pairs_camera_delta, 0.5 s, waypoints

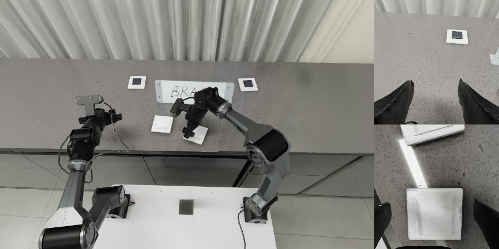R 16 7 860, -22 46 86, 37 -78 51, 97. L -311 -48 781, -10 -40 91, 99 -7 8, 54. Camera 785, -1 -54 -84

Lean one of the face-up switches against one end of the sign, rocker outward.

R: position x=-1 y=+21 z=+37 rotation rx=-0.2 ry=+0.6 rz=-0.4 grip=+1 | L: position x=+0 y=+0 z=+0 grip=+1
